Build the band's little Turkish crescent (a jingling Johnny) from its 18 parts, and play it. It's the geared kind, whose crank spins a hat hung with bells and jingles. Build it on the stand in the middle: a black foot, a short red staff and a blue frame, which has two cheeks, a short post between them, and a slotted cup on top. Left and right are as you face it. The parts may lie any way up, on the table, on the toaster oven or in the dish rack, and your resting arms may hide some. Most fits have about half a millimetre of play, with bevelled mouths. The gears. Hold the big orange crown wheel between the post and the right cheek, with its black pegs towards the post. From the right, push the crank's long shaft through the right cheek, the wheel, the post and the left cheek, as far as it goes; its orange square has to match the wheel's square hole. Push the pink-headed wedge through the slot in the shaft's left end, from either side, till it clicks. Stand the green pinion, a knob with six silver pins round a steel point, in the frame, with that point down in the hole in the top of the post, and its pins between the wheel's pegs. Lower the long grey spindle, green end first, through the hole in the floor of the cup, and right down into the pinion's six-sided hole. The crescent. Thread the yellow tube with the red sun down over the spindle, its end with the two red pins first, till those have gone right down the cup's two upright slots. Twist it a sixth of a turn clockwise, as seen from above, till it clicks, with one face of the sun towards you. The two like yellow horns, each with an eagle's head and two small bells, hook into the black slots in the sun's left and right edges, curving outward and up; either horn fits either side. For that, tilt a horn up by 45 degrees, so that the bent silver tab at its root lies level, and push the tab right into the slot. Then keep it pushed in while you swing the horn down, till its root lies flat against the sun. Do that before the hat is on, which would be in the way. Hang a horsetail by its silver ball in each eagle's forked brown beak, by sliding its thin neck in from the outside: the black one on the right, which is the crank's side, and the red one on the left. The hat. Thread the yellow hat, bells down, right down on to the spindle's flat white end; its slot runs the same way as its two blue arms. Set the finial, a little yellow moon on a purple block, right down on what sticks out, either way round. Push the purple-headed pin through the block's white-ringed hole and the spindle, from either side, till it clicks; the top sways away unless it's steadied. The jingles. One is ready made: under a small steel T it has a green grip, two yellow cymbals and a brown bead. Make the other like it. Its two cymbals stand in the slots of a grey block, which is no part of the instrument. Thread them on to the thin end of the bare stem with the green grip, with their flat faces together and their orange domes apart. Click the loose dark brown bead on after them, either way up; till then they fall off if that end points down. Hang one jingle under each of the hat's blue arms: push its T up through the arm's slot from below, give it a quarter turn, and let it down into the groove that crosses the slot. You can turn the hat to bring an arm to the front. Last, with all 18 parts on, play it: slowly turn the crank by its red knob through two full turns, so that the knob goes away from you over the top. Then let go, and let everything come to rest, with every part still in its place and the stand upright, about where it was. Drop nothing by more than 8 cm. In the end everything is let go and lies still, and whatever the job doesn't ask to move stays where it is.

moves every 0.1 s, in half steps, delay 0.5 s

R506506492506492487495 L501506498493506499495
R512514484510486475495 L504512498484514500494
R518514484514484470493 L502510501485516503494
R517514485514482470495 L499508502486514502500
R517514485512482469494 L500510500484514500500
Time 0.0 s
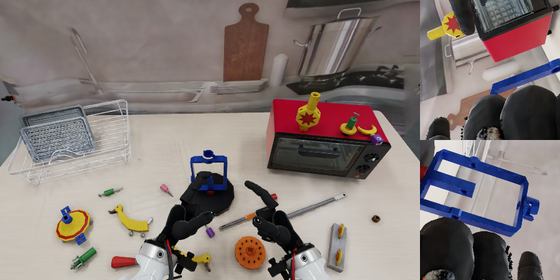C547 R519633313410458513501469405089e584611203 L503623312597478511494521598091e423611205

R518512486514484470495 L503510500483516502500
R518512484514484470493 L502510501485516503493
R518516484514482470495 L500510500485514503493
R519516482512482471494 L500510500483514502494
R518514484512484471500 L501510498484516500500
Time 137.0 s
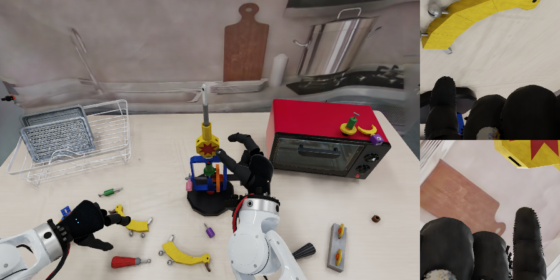C547 R509605342421472554444499417034e555620215 L433654309524597497536494593046e377558229

L492514494495496496500
L497510495
L498504496
L500502497
L500502497
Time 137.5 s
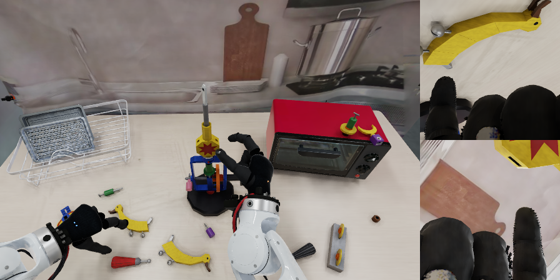C547 R509605342421472554444499417035e555620215 L431658308525597495533497594046e377560229

L500502497
L500502497
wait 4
L503510528
L509518556499498502500
L511512570
L509514566500498503500
L507520556
L507516546
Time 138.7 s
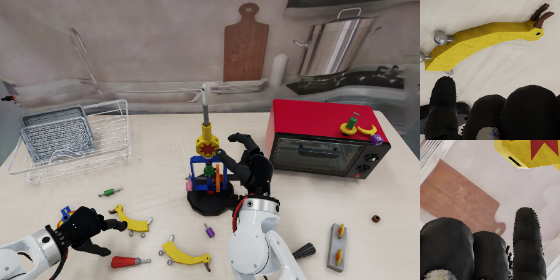C547 R509605342421472554444499417035e555620215 L431661308527596492532499595046e378562231

L500508528
L500512516
L503518510
L505520507
L503518502502498501500
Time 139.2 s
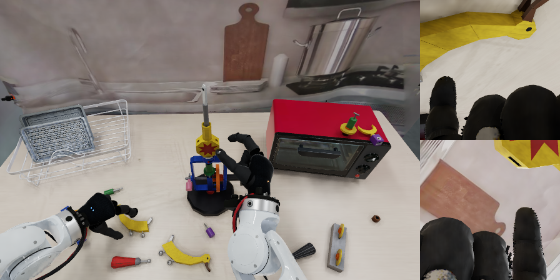C547 R509605342421472554444499417035e555620215 L433665321525596491531500595046e381571236

L502510501
L502510501
L502512501
L503514500
L500512500
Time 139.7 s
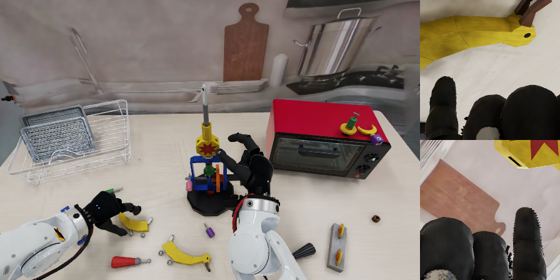C547 R509605342421472554444499417035e555620215 L434669324525597492530500595046e383575239

L499508502500500500486
L499504502500500500486
L499502502500500500462
L499502502499500502464
L499502502499498502473
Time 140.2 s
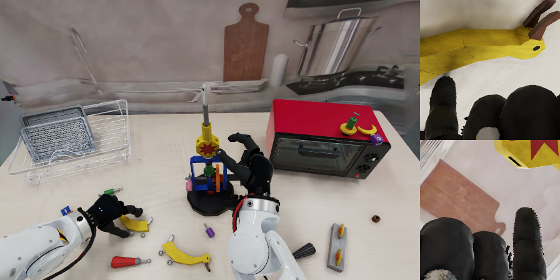C547 R509605342421472554444499417035e555620215 L434673324525597493530500595046e384577239

L499502502502498501474
L499502502502500501474
L498502499499500502474
hold
hold
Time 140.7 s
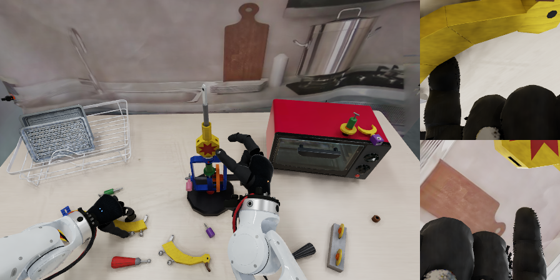C547 R509605342421472554444499417035e555620215 L434673324525596492530500595029e385577240

hold
hold
L498484499
L500468500
L502438504
